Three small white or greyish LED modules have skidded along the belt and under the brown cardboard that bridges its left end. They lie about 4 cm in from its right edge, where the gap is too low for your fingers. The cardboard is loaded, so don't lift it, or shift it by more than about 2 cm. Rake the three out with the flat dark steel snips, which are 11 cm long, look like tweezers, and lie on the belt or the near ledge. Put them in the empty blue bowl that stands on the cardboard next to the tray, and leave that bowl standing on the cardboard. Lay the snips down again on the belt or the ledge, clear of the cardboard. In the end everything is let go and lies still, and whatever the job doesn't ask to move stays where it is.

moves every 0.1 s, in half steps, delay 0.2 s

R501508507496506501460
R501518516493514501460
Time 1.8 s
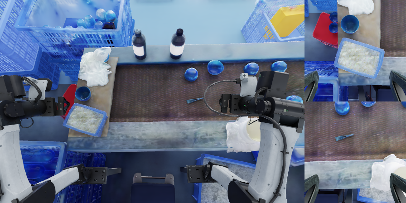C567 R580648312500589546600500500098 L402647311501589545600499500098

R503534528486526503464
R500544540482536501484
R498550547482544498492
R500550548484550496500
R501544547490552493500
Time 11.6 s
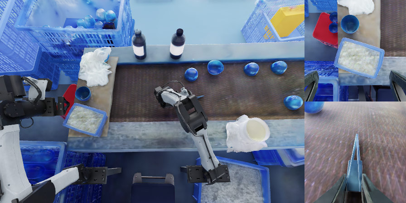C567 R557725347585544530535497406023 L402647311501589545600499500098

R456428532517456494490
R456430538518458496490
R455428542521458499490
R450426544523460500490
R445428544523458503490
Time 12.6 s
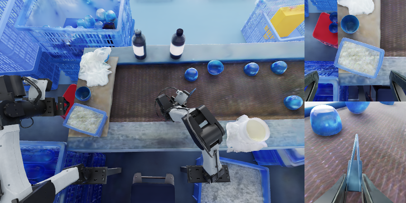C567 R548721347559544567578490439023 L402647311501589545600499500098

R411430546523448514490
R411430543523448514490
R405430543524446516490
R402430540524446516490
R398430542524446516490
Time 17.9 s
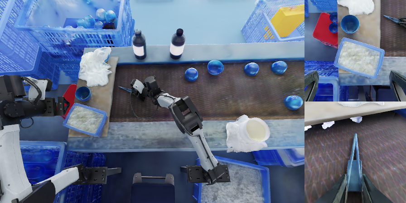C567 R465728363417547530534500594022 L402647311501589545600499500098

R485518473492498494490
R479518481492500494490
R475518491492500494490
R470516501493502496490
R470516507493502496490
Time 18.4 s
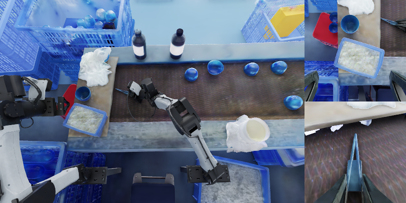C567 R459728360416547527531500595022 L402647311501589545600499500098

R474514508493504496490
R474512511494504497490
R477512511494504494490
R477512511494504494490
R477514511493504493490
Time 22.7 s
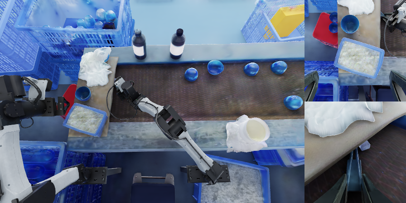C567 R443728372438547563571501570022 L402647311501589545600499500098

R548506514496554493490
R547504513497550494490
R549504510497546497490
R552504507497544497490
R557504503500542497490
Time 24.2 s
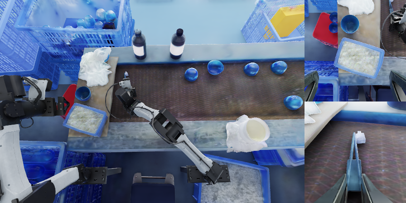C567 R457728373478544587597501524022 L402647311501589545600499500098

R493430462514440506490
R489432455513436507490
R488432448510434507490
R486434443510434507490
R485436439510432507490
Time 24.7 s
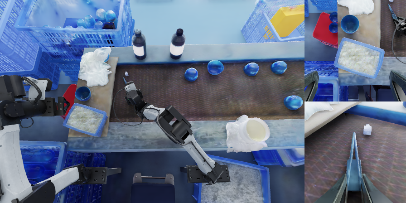C567 R462728366455545577587500550022 L402647311501589545600499500098

R485436436511432509490
R488436433510432510490
R490438431508432509490
R493440428508432509490
R495440426508430509490
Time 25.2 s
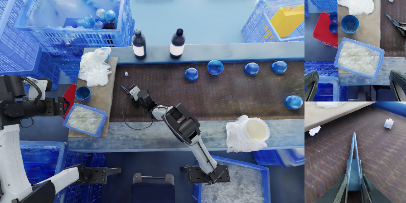C567 R465728356433547557565501576022 L402647311501589545600499500098

R496442425508430509490
R500442438508438509490
R503442449508446509490
R496456462508460506490
R490466470508470503490
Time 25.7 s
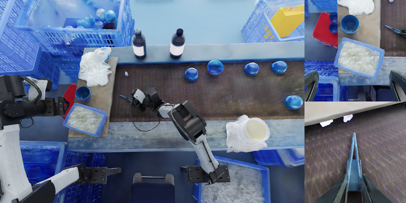C567 R468728347418548531537504593022 L402647311501589545600499500098

R487470479507480501490
R485478484507486501490
R482482484504488501490
R482488484504488501490
R479492484504488501490
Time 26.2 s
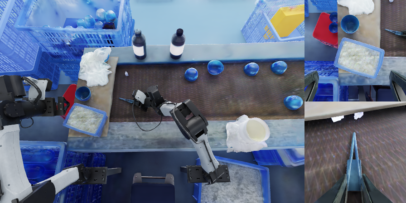C567 R469728345416549522527503596022 L402647311501589545600499500098

R479498484504490501490
R477504483503490500490
R480504483503490500490
R485504482501492501490
R490504482500492500490
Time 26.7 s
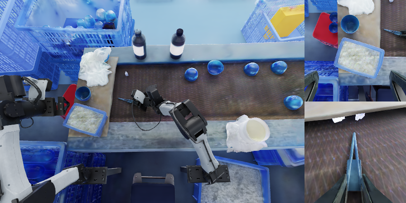C567 R467728345415549521525502597022 L402647311501589545600499500098

R490504482500492500490
R490504482500494500490
R490504482500494500490
R492504483500494500490
R494504483
R497504486
R500504489
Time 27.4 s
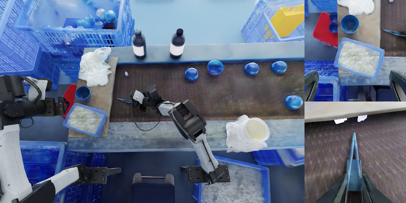C567 R465728345415548521524501597022 L402647311501589545600499500098

R503504492
R501504493
R503504494
R503504494
R503504497
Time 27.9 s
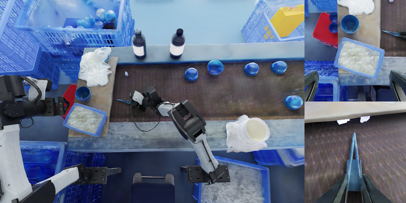C567 R465728344414548520522500597022 L402647311501589545600499500098

R503504497
R503504497
R503504497
R500508500496500493490
R500512503492502489490
R486508508494502489490
R474506514496504490490
R467508515497504491490
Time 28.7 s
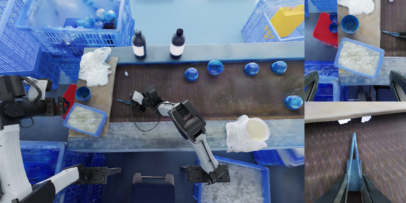C567 R465728344415549518521501598022 L402647311501589545600499500098

R463506520500504494490
R465504524501506496490
R466504525501508496490
R466502525501508499490
R464500527501508499490
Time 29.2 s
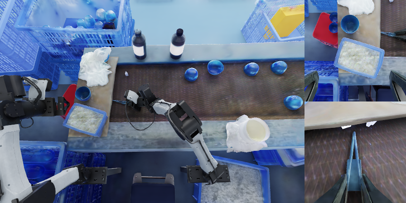C567 R457728344416552515519503598022 L402647311501589545600499500098

R466500528501510499490
R466502528500510497490
R467502530501510496490
R470504530501510496490
R477506525501510496490
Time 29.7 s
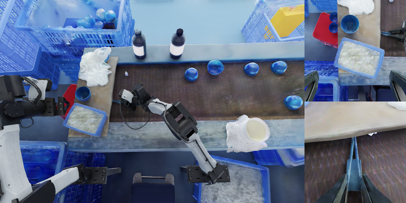C567 R449728345416552514519503598022 L402647311501589545600499500098

R483504525503508497490
R486504525503508497490
R484502527504508499490
R483502525506508500490
R483500525504508501490
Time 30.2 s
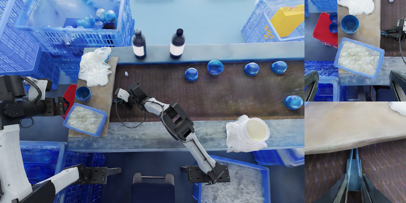C567 R445728346416553514518503598022 L402647311501589545600499500098

R487500524504508501490
R493500524503508500490
R497502523503508500490
R498502521503508500490
R498500521504508501490
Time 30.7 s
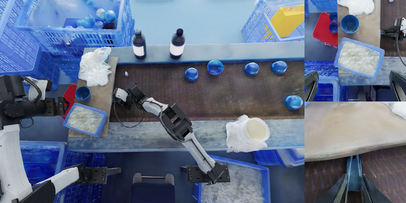C567 R443728347416553514518503598022 L402647311501589545600499500098

R498500521504508501490
R498502521504508501490
R498502521504508501490
R500502523504508501490
R503498537504524501490
R505494554507538501490
R510496558507552501490
R518498561506560500490
R527500561504566499490
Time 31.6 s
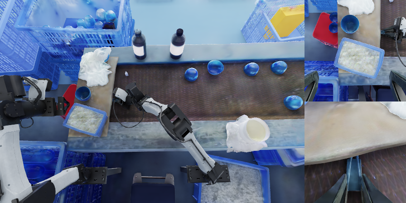C567 R442728348417552518524503597022 L402647311501589545600499500098

R534500562501570496490
R542502565501572496490
R548504568500574494490
R553506568500576494490
R556508565499576493490
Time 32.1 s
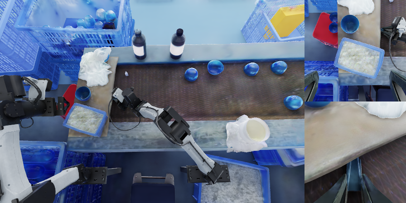C567 R441728350424551541549502587022 L402647311501589545600499500098

R560508567499576493490
R565508571499576493490
R563508570500574494490
R560506564503572497490
R562504554504568499490
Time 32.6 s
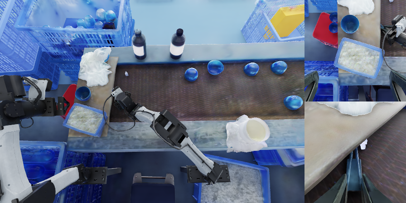C567 R443728354443554562574502567022 L402647311501589545600499500098

R566504547504566499490
R572506541503564497490
R576506534503562497490
R569502530504556499490
R561500527506548497490
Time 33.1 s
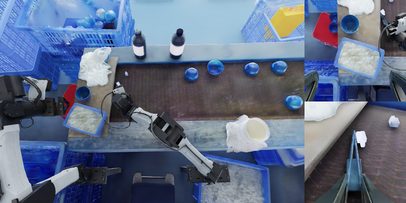C567 R449728359468554578593501538022 L402647311501589545600499500098

R541492530508532500490
R522482534511520503490
R511468531516504507490
R504454527521490510490
R508444517525476511490
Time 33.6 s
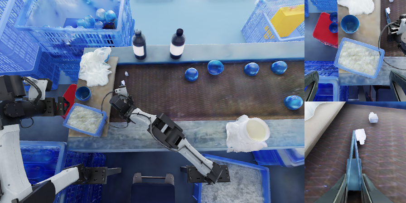C567 R453728359478554582597501525022 L402647311501589545600499500098

R513434504525462509490
R513430496521454507490
R509428492520450509490
R504430487516448510490
R500432483516446510490
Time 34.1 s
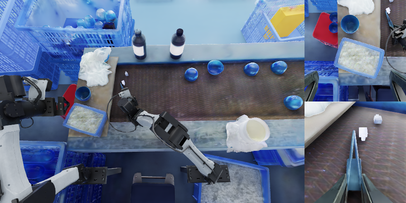C567 R457728355463549579590500543022 L402647311501589545600499500098

R500432480514444511490
R499434476514442511490
R500434475513442510490
R502436473513442510490
R503436472513442510490
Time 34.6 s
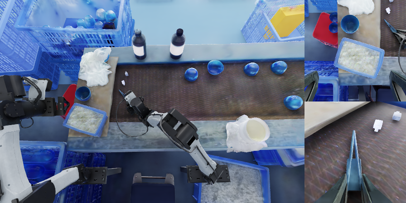C567 R461728347440551561572501570022 L402647311501589545600499500098

R504438467511442511490
R504438467511442511490
R506440466511442511490
R509442466510442513490
R512442466508442511490
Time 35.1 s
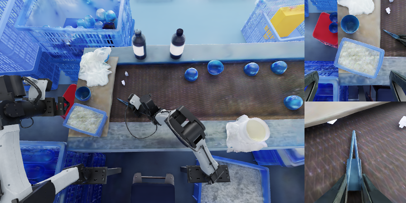C567 R465728339422552536544504590022 L402647311501589545600499500098

R511442480511450511490
R511442494513458510490
R500456508516472507490
R493466518516482504490
R489470523516490504490
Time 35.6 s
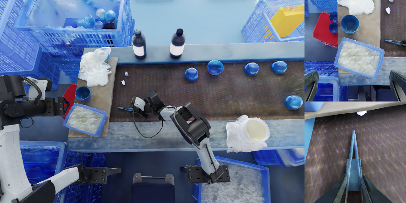C567 R469728331415552507513508599022 L402647311501589545600499500098

R486476525516496504490
R483482528514498506490
R481486530513500504490
R481492530513500504490
R484498527511502503490
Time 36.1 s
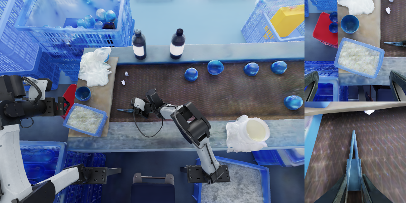C567 R468728330415552504508506599022 L402647311501589545600499500098

R486502525510502501490
R487504524510504499490
R490504524510506499490
R494504523509506497490
R496504524507506499490
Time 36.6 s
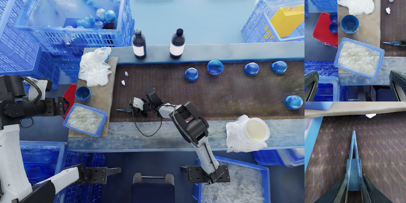C567 R466728331414551502505505600022 L402647311501589545600499500098

R496504524507506499490
R496504524507506499490
R497504523507508499490
R497504523507508499490
R497504523509508497490
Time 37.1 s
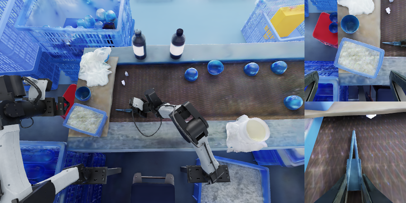C567 R466728331414551502505505600022 L402647311501589545600499500098

R496508524507508490490
R493512524504508482490
R480508525503508483490
R470506527506508486490
R466506528507508490490
R466504528507510493490
R464502530506510494490
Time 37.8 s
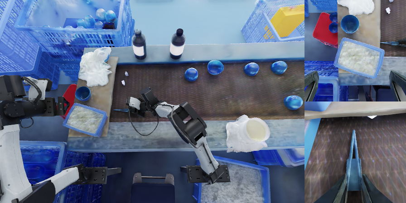C567 R461728331417555501504505600022 L402647311501589545600499500098

R464502530504510496490
R463500531504510496490
R462498529506512497490
R463500528504512496490
R463500528504512496490
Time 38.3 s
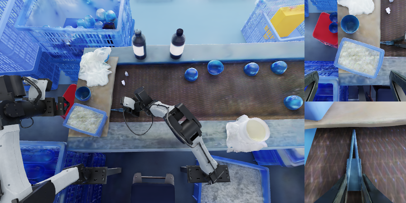C567 R454728332417556501504504600022 L402647311501589545600499500098

R464500530504510496490
R470502530504510496490
R476504530504510496490
R480502528506510497490
R481502527506510497490
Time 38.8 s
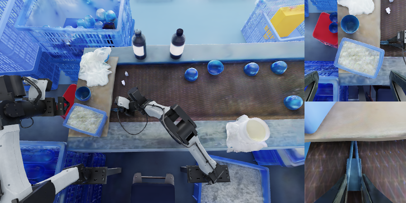C567 R447728332418557501504504600022 L402647311501589545600499500098

R481502527507510499490
R480502525507508499490
R480502525506508500490
R486502525506508500490
R491502525506510500490
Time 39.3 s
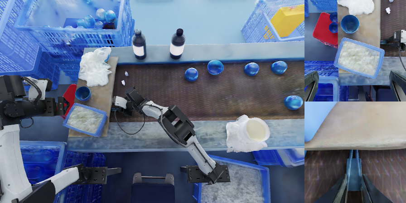C567 R444728333418558501504504600022 L402647311501589545600499500098

R497502525506510500490
R497502525506510500490
R496502524506508500490
R497502525506508500490
R497502525506508500490
R497502525506508500490
R497498540507524501490
R497494554508540503490
R501494558508552500490
R508496557507560499490
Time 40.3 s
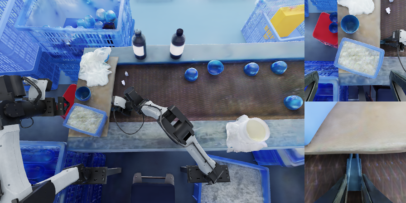C567 R443728333418557503506504600022 L402647311501589545600499500098

R519498557506566497490
R525498557504568496490
R531500560504570496490
R536502562503572494490
R542504565503574494490
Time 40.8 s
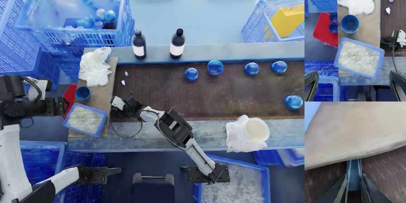C567 R441728335421556525533503595022 L402647311501589545600499500098

R548504565501576493490
R551506563501574493490
R556508563500574492490
R560508564500574492490
R560508567501576493490
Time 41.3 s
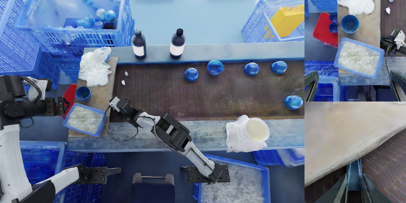C567 R440728337432557546557503582022 L402647311501589545600499500098

R560508564501574493490
R558508561501572493490
R559508554503570494490
R562508548503570497490
R570508540503568497490
